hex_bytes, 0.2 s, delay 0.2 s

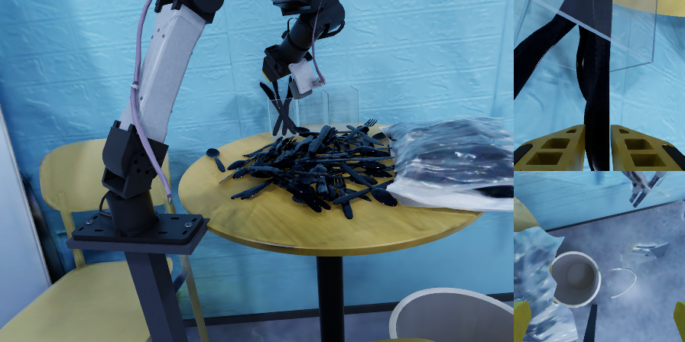R 530 -31 579, 12 87 48, 97 -1 -24, 94. L 28 130 905, -43 61 67, -77 13 -62, 15. Camera 283, -5 38 92, 99 12 0

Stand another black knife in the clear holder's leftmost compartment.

8008008008008008000008037FB7FA800800800E1B
